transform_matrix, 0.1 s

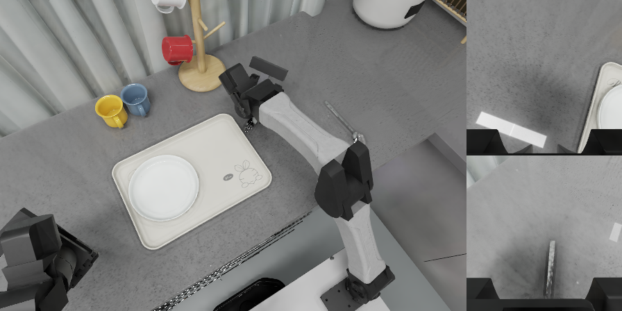R 539 -341 27, 41 -65 -64, -86 -51 -3, 36. L 364 208 125, 55 9 -83, 36 -92 14, 30. Camera 153 -3 758, 36 -23 -90, -52 -86 1
right matrix: 0.305 -0.860 0.409 0.539 -0.564 -0.509 -0.651 -0.341 0.768 -0.032 -0.640 0.027; gripper: 0.036
left matrix: 0.753 0.359 0.552 0.364 0.372 -0.924 0.093 0.208 0.543 0.135 -0.829 0.125; gripper: 0.030

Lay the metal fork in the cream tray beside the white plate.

right matrix: 0.337 -0.865 0.372 0.535 -0.560 -0.502 -0.660 -0.342 0.757 0.014 -0.653 0.004
left matrix: 0.757 0.332 0.562 0.358 0.363 -0.930 0.061 0.209 0.543 0.157 -0.825 0.136
